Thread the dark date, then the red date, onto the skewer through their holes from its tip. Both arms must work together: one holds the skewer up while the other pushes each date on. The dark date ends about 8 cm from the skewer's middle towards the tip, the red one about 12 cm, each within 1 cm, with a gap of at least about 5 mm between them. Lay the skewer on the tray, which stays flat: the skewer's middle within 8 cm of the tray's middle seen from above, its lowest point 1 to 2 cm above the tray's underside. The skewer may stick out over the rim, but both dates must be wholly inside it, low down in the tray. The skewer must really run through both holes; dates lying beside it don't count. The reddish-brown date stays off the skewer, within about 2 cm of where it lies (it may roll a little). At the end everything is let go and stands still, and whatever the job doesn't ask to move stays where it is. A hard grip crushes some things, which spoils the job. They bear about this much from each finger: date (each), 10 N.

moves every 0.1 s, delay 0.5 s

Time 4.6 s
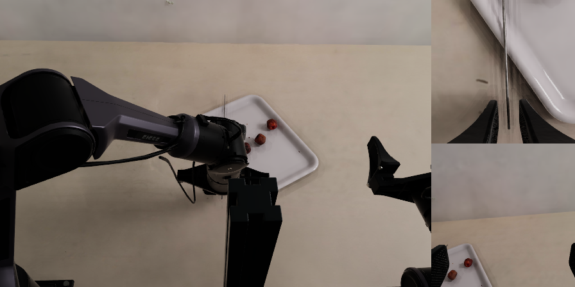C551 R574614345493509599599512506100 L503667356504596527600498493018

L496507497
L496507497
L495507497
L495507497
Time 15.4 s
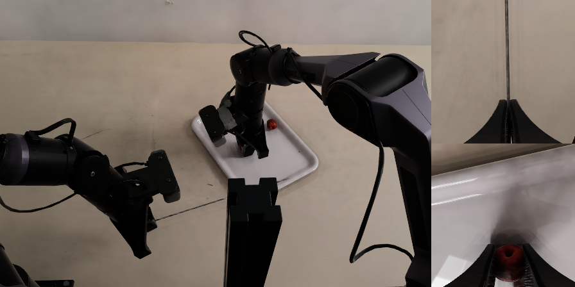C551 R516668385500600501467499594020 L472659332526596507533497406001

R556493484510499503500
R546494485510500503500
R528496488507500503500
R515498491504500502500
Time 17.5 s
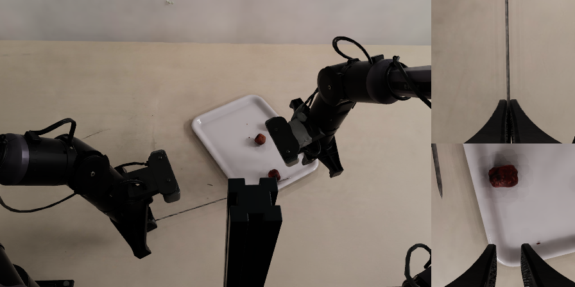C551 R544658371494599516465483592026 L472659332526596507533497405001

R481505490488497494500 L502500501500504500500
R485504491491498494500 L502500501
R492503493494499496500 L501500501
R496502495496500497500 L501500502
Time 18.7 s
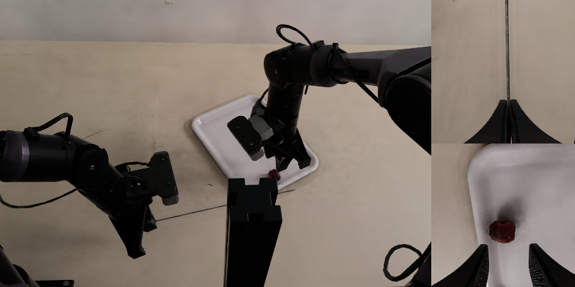C551 R530660368503600493456507589032 L472658332527596504523497403001

hold
R499509499497500498500
R498517498494500497500
R499521497493500496500
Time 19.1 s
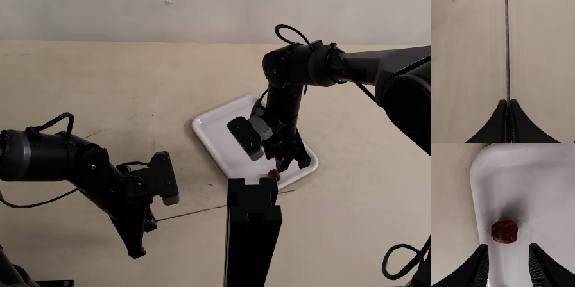C551 R531660368504600492456509590032 L472659332527596504523497403001

R500521496493500496500
R501516496494500497500
R501513496496500498500
R501509497
R500508498498500499500
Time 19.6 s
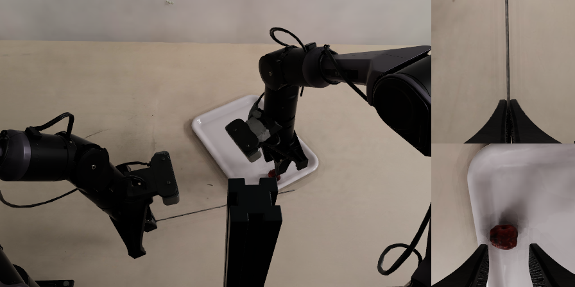C551 R530665367507599487457514589032 L472659332527596504523497403001

R500505499
R499503499
hold
hold
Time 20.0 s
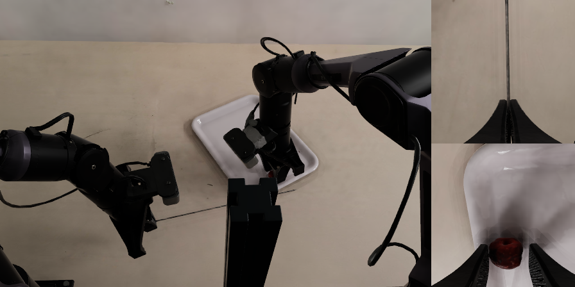C551 R531670366510598482457521588032 L472659332527596504523497403001

R500501499500500501495
R500501499500500501495
R500501499500500501495
R500501500500500500495
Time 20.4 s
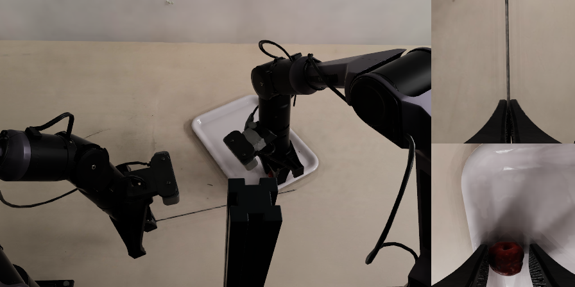C551 R531671366510598481458522588032 L472659332527596504523497403001

R500501500500500500495
hold
hold
hold
hold
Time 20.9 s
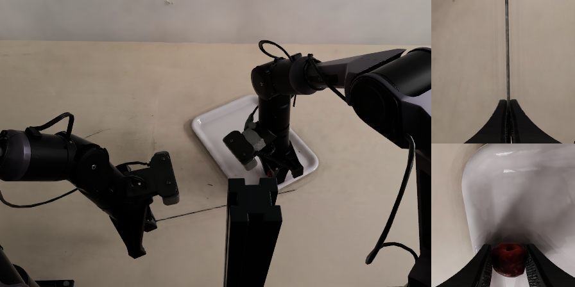C551 R531671365510598481458522588025 L472659332527596504523497403001

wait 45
R500491500502500501500
R500483499504500502500
R500472499506500504500
R500465501508500506500
R517468500509504513500
R533473497509507520500
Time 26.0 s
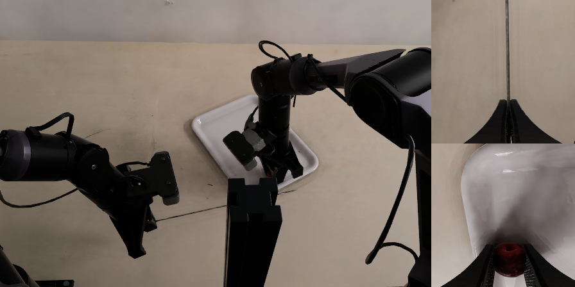C551 R531671365510598481458522588023 L472659332527596504523497403001

R543482497510510521500
R543487499512511519500
R527493499510507512500
R514496499507504506500
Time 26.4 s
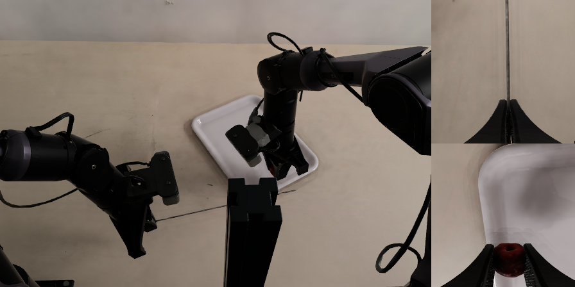C551 R532662364504599487457514589023 L472659332527596504523497403001

R505497501505502503500
R501496503503501502500
R501496505503501501500
R501496505
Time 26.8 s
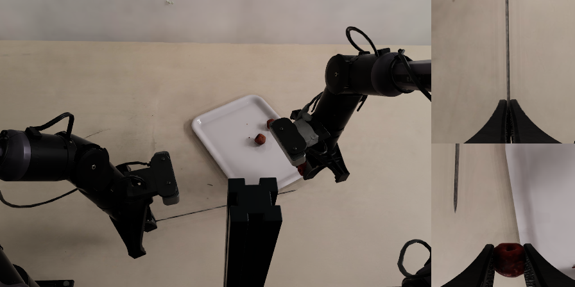C551 R546658361483599497467497594023 L472659332527596504523497403001

R501496505
R501496505
R501497504
R500498502
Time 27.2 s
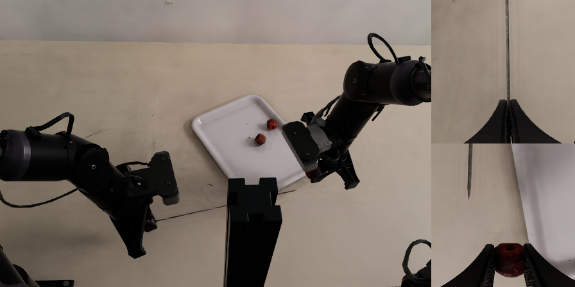C551 R546658360482598499467495594023 L472659332527596504523497403001

R500498501
hold
hold
hold
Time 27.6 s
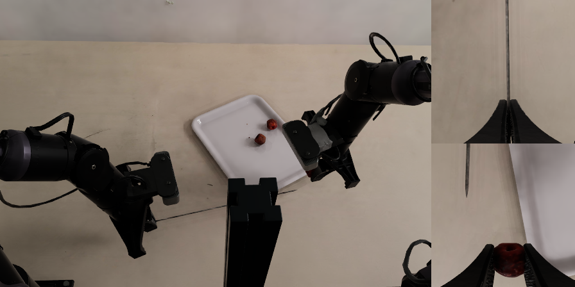C551 R547657360481598500468494594023 L472659332527596504523497403001

hold
R502500494
R503500488
R504501480
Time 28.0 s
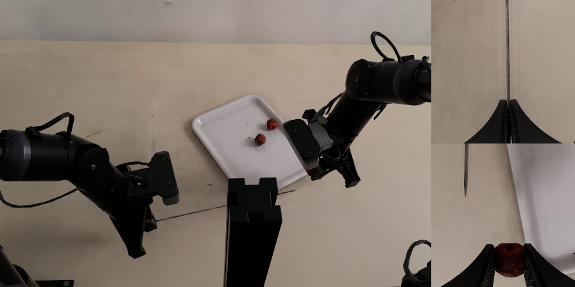C551 R547657361481598501468493594023 L472659332527596504523497403001

R503501475
R496501479
R490501484
R487501491
R488500494
R492500496
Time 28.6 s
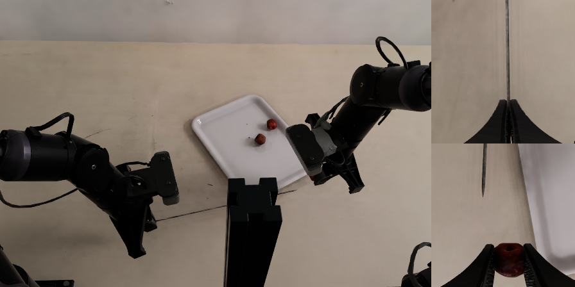C551 R548657356481598501468493594023 L472659332527596504523497403001

R496500497
R498501498
R498501498
R498501498
